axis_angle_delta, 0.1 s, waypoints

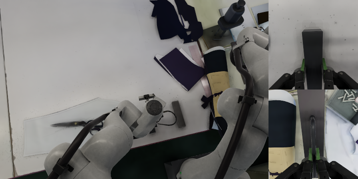R 504 -729 141, -1 0 -100, -6 -100 0, 9. L 321 -146 20, 0 0 -100, 0 -100 0, 37. Camera 161 -23 1267, 27 -6 -96, -23 -97 0

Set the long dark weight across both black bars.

right position: 0.1 -0.2 0.2; rotation: -0.52 -0.66 0.54 0.8; gripper: 0.0
left position: 0.0 0.0 0.0; rotation: -0.69 0.55 -0.47 0.3; gripper: 0.0
